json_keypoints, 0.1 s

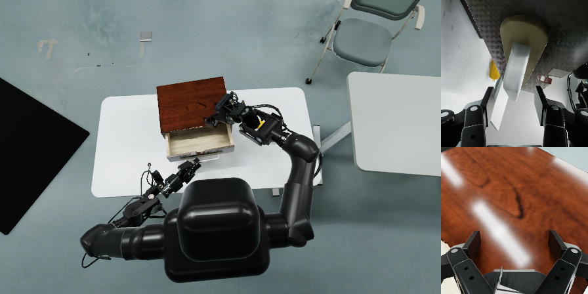R 533 -9 209, 51 57 -64, 75 -67 0, 87. L 306 68 147, 62 -77 -15, 26 2 97, 47. Camera 29 -26 1193, 31 -2 -95, -9 -100 -1
{"right": {"points": [471.0, -77.4, 285.8, 492.5, 27.2, 209.0, 572.6, -44.5, 209.0]}, "left": {"points": [231.9, 161.3, 164.4, 314.3, 69.1, 178.7, 297.2, 67.8, 114.4]}}

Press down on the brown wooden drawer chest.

{"right": {"points": [470.4, -77.4, 284.0, 491.9, 26.9, 206.9, 571.9, -44.7, 207.0]}, "left": {"points": [238.4, 155.3, 163.6, 320.7, 63.2, 178.0, 303.9, 61.6, 114.5]}}
